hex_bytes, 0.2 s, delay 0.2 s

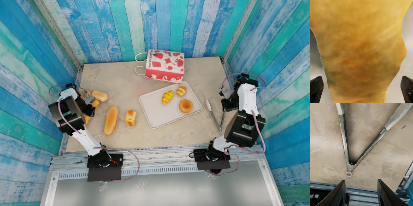R 394 844 430, 0 100 -1, 96 1 27, 34. L -457 949 469, 0 100 0, 94 0 -33, 84. Camera 980, -2 87 49, 100 2 0

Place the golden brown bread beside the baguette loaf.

800800800800800800A0B8057F17F980C80B80713B
